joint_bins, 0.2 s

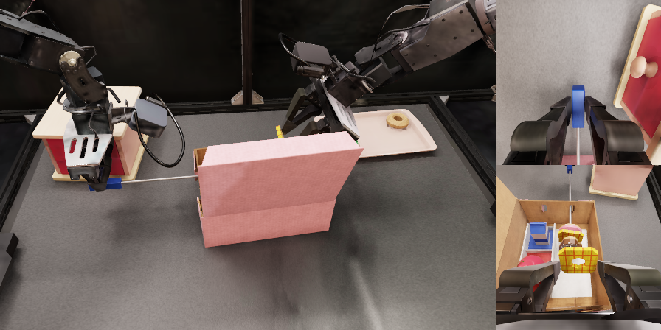R joints -34 5 34 68 23 -96, 187 -52 107, 2 70 -71, 100 4 6, 45. L joints 35 -7 42 2 56 30, 154 252 70, 0 0 -100, 100 8 0, 14. Camera -314 55 530, 73 -6 -69, -8 -100 0

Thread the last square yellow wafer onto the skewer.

133 141 134 207 122 61 0 128 128 128 128 128 128 0
